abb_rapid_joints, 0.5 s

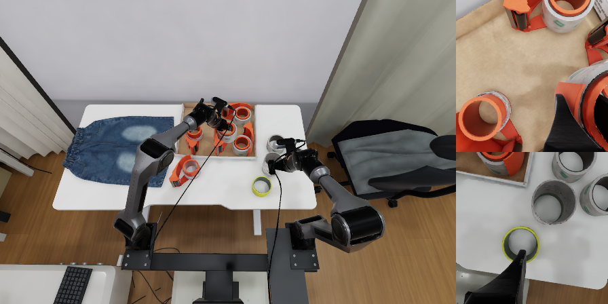R joints 13 70 -36 -1 40 5, 242 -250 197, 32 7 -95, 16 -99 -1, 99. L joints -33 130 -108 4 45 -4, 473 9 153, 37 -22 -90, -51 -86 1, 28. Camera -163 -19 1061, 48 -1 -88, 0 -100 1
T_ROB_R: MoveAbsJ [13.5,69.6,-36.4,-0.9,40.3,5.0], vmax, fine, tool0;
T_ROB_R: g_MoveTo 99.4;
T_ROB_L: MoveAbsJ [-32.7,130.0,-107.7,3.7,44.9,-3.5], vmax, fine, tool0;
T_ROB_L: g_MoveTo 27.8;

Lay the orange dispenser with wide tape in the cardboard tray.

T_ROB_R: g_MoveTo 99.8;
T_ROB_L: MoveAbsJ [-30.0,146.9,-127.0,10.6,48.3,-18.7], vmax, fine, tool0;
T_ROB_L: g_MoveTo 6.9;
